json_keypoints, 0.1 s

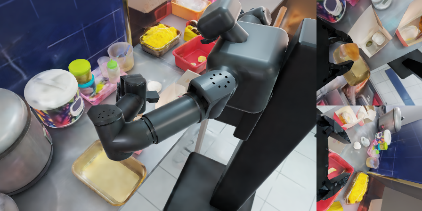R 273 -442 302, 77 32 -56, 39 -92 2, 103. L 339 242 209, 8 19 -98, -75 66 7, 59. Camera -77 706 1132, 30 -55 -78, -88 -47 0
{"right": {"points": [181.1, -480.1, 368.9, 249.1, -385.4, 301.2, 297.5, -498.4, 303.3]}, "left": {"points": [330.0, 219.9, 327.0, 309.5, 268.5, 212.1, 369.0, 216.0, 206.8]}}

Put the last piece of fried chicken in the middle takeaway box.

{"left": {"points": [323.9, 174.9, 323.8, 318.8, 223.6, 208.1, 361.0, 162.2, 204.4]}}
